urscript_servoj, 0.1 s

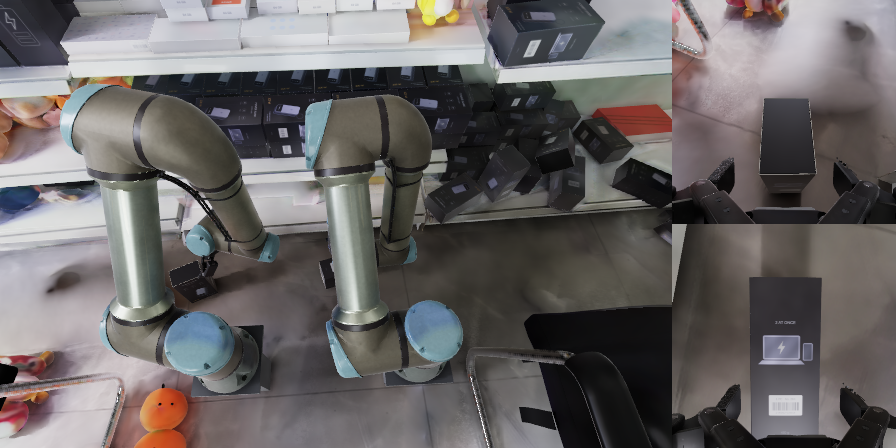R joints 95 -40 141 -192 -90 -99, 335 -65 132, 0 0 -100, -97 -26 0, 88. L joints 72 -54 142 -153 -63 46, 320 395 206, -21 55 -81, 94 35 0, 88. Camera -156 -36 1267, 49 -2 -87, -5 -100 -1
servoj([1.6634, -0.6956, 2.4646, -3.3544, -1.5697, -1.7310]) # right
rq_move(0) # right
servoj([1.2651, -0.9477, 2.4739, -2.6737, -1.1004, 0.8049]) # left
rq_move(0) # left

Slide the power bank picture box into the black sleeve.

servoj([1.6695, -0.6468, 2.4400, -3.3809, -1.5699, -1.7237]) # right
servoj([1.2937, -0.8996, 2.4633, -2.7219, -1.0910, 0.8281]) # left
